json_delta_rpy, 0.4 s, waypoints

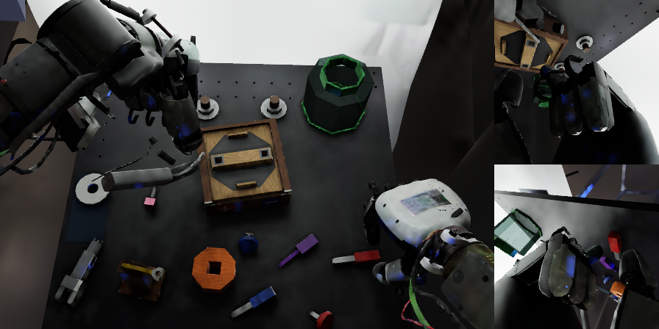R 371 -196 35, -8 67 -74, -99 -11 0, 24, tips 40 96 66, 43 46 71, 23 74 2, 36 73 -13, 47 71 -29. L 502 52 145, -31 -54 -78, 89 13 -44, 22, tips 34 -96 76, 32 -45 78, 25 -73 17, 41 -70 5, 56 -67 -8. Camera 165 -14 701, 46 -1 -89, -2 -100 0

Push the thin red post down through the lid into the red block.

{"right": {"position": {"x": 1.2, "y": -0.4, "z": -4.6}, "rotation": {"roll": -0.2, "pitch": -0.1, "yaw": -0.1}, "grip": 0.31, "thumb": {"thumb_x": 0.0, "thumb_y": -0.2, "thumb_z": 0.0}, "index": {"index_x": 0.0, "index_y": 0.2, "index_z": -0.1}}, "left": {"position": {"x": -1.1, "y": 35.8, "z": 27.5}, "rotation": {"roll": -12.4, "pitch": 5.7, "yaw": 2.2}, "grip": 0.28, "thumb": {"thumb_x": 0.0, "thumb_y": 0.1, "thumb_z": 0.0}, "index": {"index_x": 0.0, "index_y": 0.1, "index_z": 0.0}}}
